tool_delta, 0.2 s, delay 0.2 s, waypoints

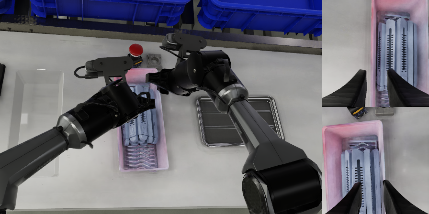R 145 736 432, -21 91 34, 98 19 9, 22. L 39 731 366, 5 90 43, 99 -11 12, 24. Camera 875, 16 88 45, 98 -18 0

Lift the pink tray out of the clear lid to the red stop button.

R501502499499501501502 L498501499499501501501
